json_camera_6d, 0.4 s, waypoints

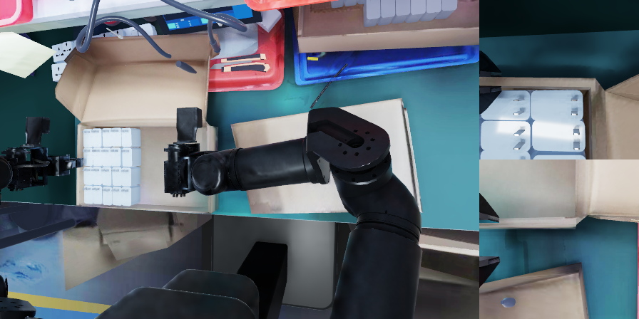R -72 8 831, 24 -5 97, 97 0 -24, 37. L -491 9 967, 19 -5 98, 98 4 -18, 10. Camera 902, -24 5 -97
{"right": {"position": [-0.072, 0.008, 0.831], "rotation": [-0.008, -0.999, -0.050, 0.971, 0.004, -0.237], "gripper": 0.037}, "left": {"position": [-0.491, 0.009, 0.967], "rotation": [0.034, -0.998, -0.062, 0.982, 0.045, -0.185], "gripper": 0.010}}

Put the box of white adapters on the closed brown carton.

{"right": {"position": [-0.086, 0.005, 0.839], "rotation": [-0.009, -0.999, -0.049, 0.971, 0.003, -0.238], "gripper": 0.036}, "left": {"position": [-0.490, 0.009, 0.968], "rotation": [0.032, -0.997, -0.063, 0.978, 0.044, -0.202], "gripper": 0.025}}
